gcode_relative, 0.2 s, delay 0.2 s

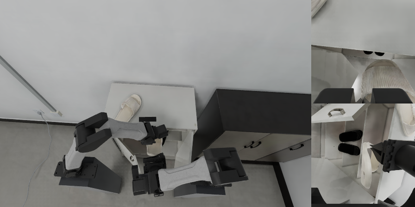R 69 -92 89, 67 11 -73, 72 13 68, 49. L 182 -5 -6, 42 9 -90, 11 -99 -5, 2. Camera -112 -47 908, 52 1 -85, 5 -100 2

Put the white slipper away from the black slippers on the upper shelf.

T1 G91 G1 X0.0 Y0.0 Z0.0 A0.0 B0.0 C0.0 S50.2
T2 G91 G1 X0.2 Y0.7 Z0.4 A0.1 B0.0 C0.1 S0.0
